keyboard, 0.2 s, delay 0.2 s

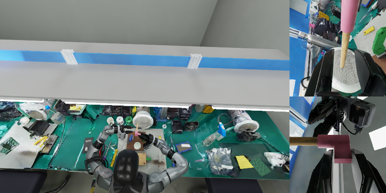R -18 805 325, -90 -34 26, -1 -59 -81, 20. L -79 822 369, 92 35 18, -19 79 -58, 26. Camera 1090, 2 76 64, 100 -2 0

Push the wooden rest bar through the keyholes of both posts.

R> x20 L> a3 r1
